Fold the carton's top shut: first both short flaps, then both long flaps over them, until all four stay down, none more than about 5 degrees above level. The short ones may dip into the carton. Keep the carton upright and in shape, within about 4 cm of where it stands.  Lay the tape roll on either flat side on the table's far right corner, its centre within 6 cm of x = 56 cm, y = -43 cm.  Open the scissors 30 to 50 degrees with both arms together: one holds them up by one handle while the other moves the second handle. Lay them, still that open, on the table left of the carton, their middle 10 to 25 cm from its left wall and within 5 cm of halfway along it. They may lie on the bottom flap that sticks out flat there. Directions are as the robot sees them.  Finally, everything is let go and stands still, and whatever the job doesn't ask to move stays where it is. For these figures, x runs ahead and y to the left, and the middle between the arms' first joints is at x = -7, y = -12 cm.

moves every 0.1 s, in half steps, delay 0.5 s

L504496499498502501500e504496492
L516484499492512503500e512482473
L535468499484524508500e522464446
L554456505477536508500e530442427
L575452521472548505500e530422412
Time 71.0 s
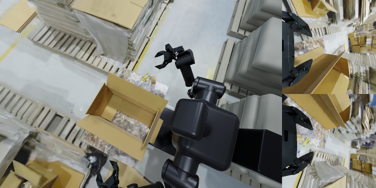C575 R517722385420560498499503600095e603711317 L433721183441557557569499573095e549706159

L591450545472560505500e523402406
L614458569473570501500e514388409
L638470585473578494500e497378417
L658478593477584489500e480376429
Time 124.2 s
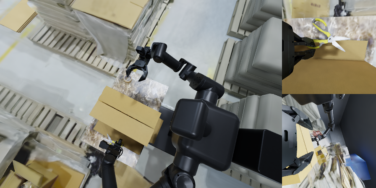C575 R477680319457504410413527542095e580696351 L450783210501599516535484592010e479653159

L500526494
L497512491498500501514
L500504494498500501512
L501502496498500501510
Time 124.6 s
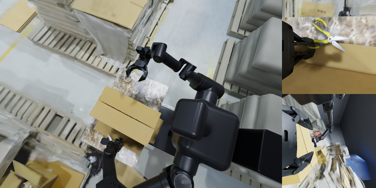C575 R477680319457504410413527542095e580696351 L450795209503600503529496596010e475660170

L501502496
L501502496
L499502496
L501502496
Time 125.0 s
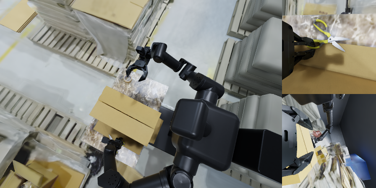C575 R477680319457504410413527542095e580696351 L450799209504600500528499596014e474664174

L501458496500500500507
L499414498500500500507
L494398502503500501528
L496406506503500503525
L503416497503500501540
L508422493503500501529
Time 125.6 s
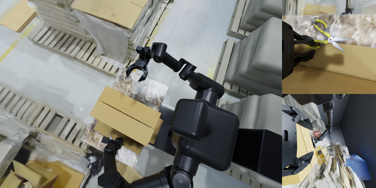C575 R477680319457504410413527542095e580696351 L451798208505600499528500596022e475663173

L511434488503500501540
L516444486503500501529
L508466493501500502519
L501486502502500499508
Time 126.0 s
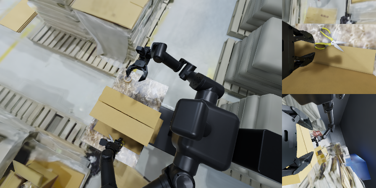C575 R477680319457504410413527542095e580696351 L452781207505600498528500596049e477653162

L497496503
L496498501
L497498503
L497498503
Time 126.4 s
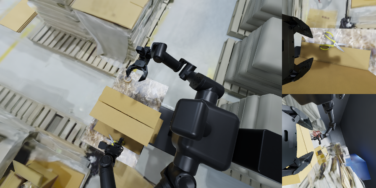C575 R477680319457504410413527542095e580696351 L455769203504600499528500596090e481647154

hold
hold
hold
hold
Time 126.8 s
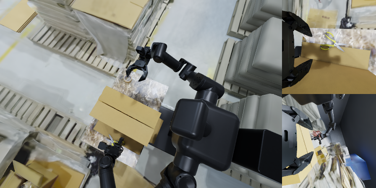C575 R477680319457504410413527542095e580696351 L455769203505600499528499596096e481647153

hold
hold
hold
hold
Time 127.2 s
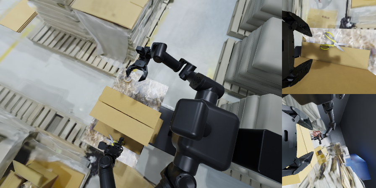C575 R477680319457504410413527542095e580696351 L455769204505600499528499596096e481647153

hold
hold
hold
hold
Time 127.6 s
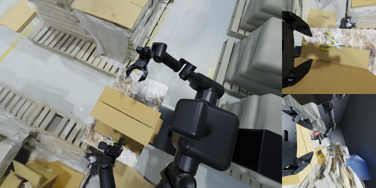C575 R477680319457504410413527542095e580696351 L455769204505600499528499596096e481647153

hold
hold
hold
hold
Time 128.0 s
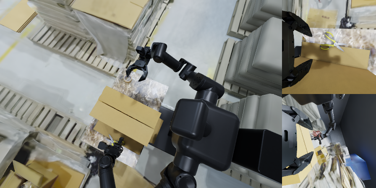C575 R477680319457504410413527542095e580696351 L455768204505600499528499596096e481647153

done
